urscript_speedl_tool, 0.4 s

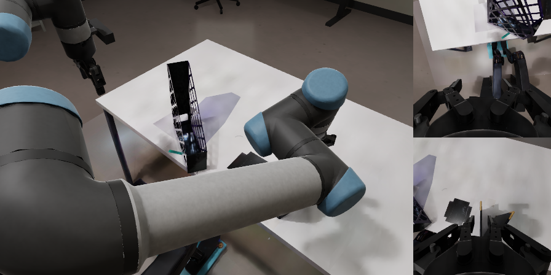R 260 560 511, 17 91 37, 91 0 -42, 30. L -328 483 672, -3 100 9, 65 9 -75, 85. Camera 815, 0 73 69, 100 0 0

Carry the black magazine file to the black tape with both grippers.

speedl(in_tool([0.000, 0.000, 0.000, 0.00, 0.00, 0.00]), a=5) # right
rq_move(165) # right
speedl(in_tool([0.179, 0.067, 0.014, 0.12, 0.09, -0.94]), a=5) # left
rq_move(0) # left
